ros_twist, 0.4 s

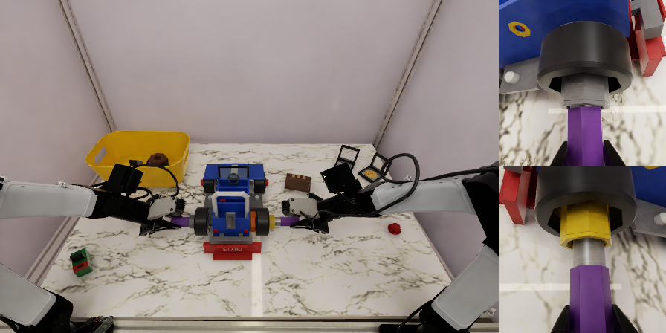R 285 -134 58, 20 69 -70, 96 1 29, 29. L 278 206 59, 23 -70 -67, -96 -4 -29, 28. Camera -161 -1 647, 76 0 -65, 0 -100 1

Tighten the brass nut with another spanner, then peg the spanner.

right_twist: {linear: {x: 0.000, y: -0.011, z: -0.001}, angular: {x: 0.00, y: 0.58, z: 0.01}}
right_gripper: {position: 0.000}
left_twist: {linear: {x: 0.000, y: 0.000, z: 0.000}, angular: {x: 0.00, y: 0.00, z: 0.00}}
left_gripper: {position: 0.000}
